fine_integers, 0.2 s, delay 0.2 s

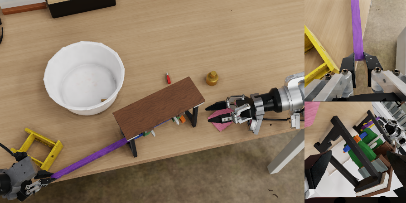R 563 -178 70, 11 97 -22, -72 23 66, 79. L 504 270 36, 17 -63 -76, -97 -25 0, 14. Camera 181 80 1010, 44 -11 -89, -24 -97 0
56308,-17766,7008,-7306,19547,14935,7897,50407,26991,3582,20604,-15909,7670,1366

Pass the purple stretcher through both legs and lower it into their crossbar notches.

56295,-17750,6982,-7287,19532,14943,8037,50501,26189,3489,20586,-15930,7632,0
